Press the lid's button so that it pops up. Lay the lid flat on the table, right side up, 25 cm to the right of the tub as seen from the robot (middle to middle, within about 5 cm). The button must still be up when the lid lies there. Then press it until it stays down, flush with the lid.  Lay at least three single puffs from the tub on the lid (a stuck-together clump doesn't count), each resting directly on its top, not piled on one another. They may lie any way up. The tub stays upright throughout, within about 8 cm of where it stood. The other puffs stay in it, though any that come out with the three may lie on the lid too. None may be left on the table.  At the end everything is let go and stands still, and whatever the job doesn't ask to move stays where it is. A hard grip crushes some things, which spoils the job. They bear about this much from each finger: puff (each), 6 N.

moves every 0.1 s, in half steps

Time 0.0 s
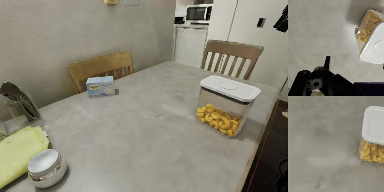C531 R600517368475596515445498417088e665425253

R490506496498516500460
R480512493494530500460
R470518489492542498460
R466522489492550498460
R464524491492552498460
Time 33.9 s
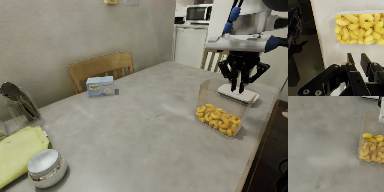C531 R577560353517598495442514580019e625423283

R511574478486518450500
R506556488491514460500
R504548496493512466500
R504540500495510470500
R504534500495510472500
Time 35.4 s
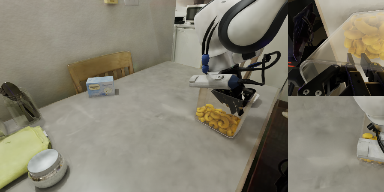C531 R579578348542589483457536583019e610432299

R498502510504500494500
R498502510504500494500
R498502510504500494500
R498502508502500494500
R500502504
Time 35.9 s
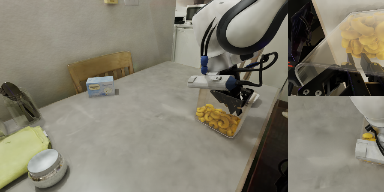C531 R578578349543589484458535584019e609433300

hold
R504498502
R504496500
R502496500
hold
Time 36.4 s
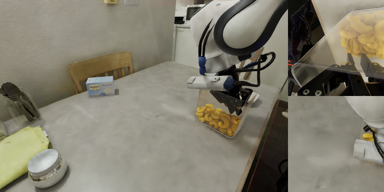C531 R579578349544588484459536584019e608434300

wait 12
R502506498
R502512498
R502514498
R502520498
R502526498
R502528498
R500530500
R500530502
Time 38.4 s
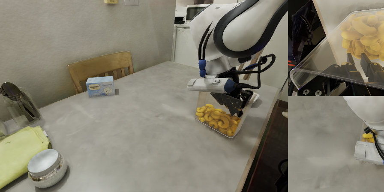C531 R580580348545587483459538583019e607434301

R498528504
R496524504
R496520506
R496518506
R496516506
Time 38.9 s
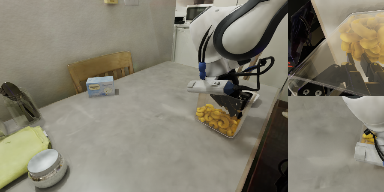C531 R579581348545588483459537583019e607435302

R498514504
R500510504
R502506502
hold
hold
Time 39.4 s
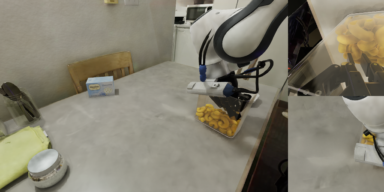C531 R579583349544588484458536583019e606436302

hold
hold
hold
R500500500500500500494
R500500500500500500494
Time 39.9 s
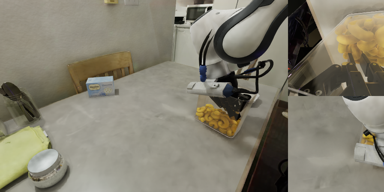C531 R579583349544588484458536583017e606436302

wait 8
R500492500
R500486500
R500474500
R500462500
R500436500
R502412498
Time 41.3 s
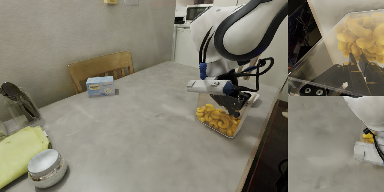C531 R579581349544588484458535584013e607435302

R502422496
R502440494
R504464490
R506480488
R506486488
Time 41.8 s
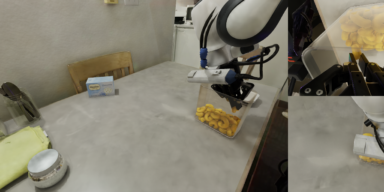C531 R579573350544589486459534584013e610432298

R506486488
R504486490
R500488492
R498492494
R498496496
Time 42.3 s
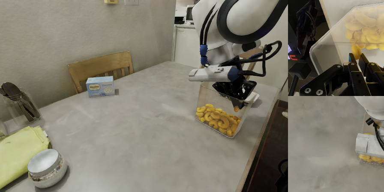C531 R579571349544588484458536583013e611431297

hold
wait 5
R496472502
R494442504
R488396508502500506500
R482362513504498510500
